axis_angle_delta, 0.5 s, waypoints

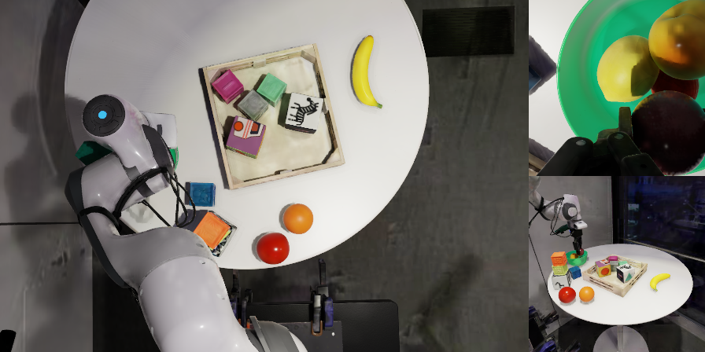R 582 279 102, -1 1 -100, 67 74 0, 50. Camera 422 27 1200, 8 0 -100, -2 -100 0

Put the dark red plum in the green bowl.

position: 0.9 0.0 -1.0; rotation: -0.97 -0.21 0.15 0.9; gripper: 1.0
